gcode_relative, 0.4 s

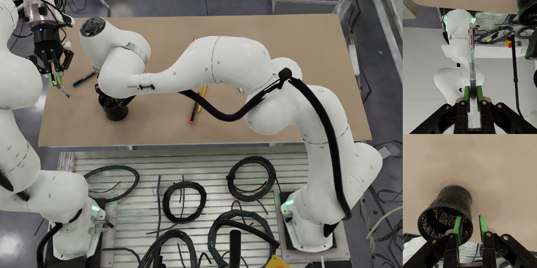R 359 237 90, 0 -1 -100, 26 -97 1, 26. L 327 401 237, -88 -16 -45, 18 -98 0, 10. Camera -227 -4 1049, 41 -3 -91, -3 -100 1

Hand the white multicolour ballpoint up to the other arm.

T1 G91 G1 X5.7 Y-21.8 Z41.7 A0.0 B0.0 C0.3 S31.0
T2 G91 G1 X-0.2 Y-22.1 Z-0.4 A0.0 B0.0 C0.0 S0.1
